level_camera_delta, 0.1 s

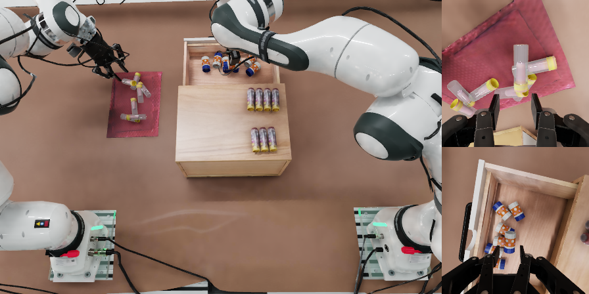R 10 832 596, 0 100 0, 22 0 -98, 45. L -401 952 613, 37 90 -23, 51 1 86, 41. Camera 1046, -3 95 32, 100 3 0

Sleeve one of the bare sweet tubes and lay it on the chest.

R500507504499508504501 L505499500500498499501
